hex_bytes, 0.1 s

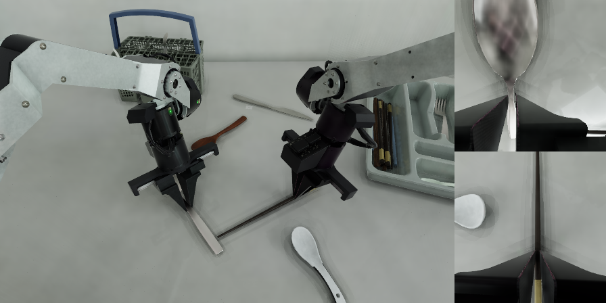R 135 450 328, -23 97 -13, -49 0 87, 6. L -78 450 302, 22 93 -31, 81 0 58, 5. Camera 467, 0 72 70, 100 0 0

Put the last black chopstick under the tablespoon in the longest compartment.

7B87F76FF7F980683BFFF800800800800800800FFF
